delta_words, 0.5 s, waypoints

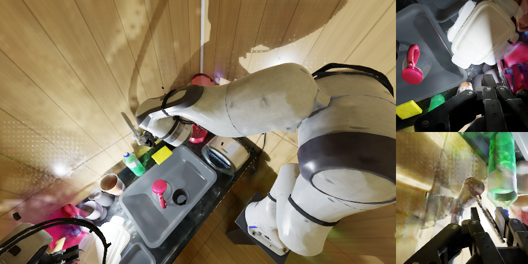R -259 568 382, -71 71 1, 13 14 -98, 26. L -350 516 -25, -7 98 20, -94 0 -35, 0. Camera 921, 0 79 61, 100 0 0

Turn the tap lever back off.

R right 1 up 16 away 28 tipnear 10 cw 8 tipleft 1 close 1 L right 0 open 1
